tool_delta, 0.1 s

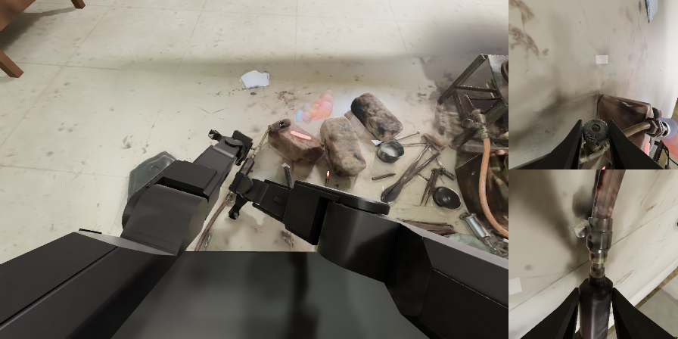R -60 722 345, -38 77 52, -80 -55 23, 33. L -32 665 474, 30 69 66, 44 -71 55, 26. Base. Camera 765, 0 87 49, 100 1 0

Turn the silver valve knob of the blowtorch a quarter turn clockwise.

R502500501500501500467 L499497500488498503494 B500500500
